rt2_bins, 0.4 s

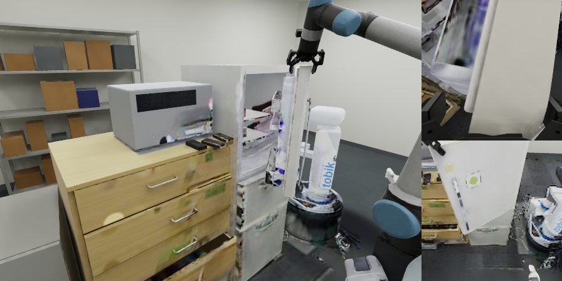R 502 29 417, 37 -32 -87, -65 -76 0, 85. Camera -168 951 455, 79 -52 -32, -55 -84 0

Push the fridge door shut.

0 183 170 128 111 109 165 0
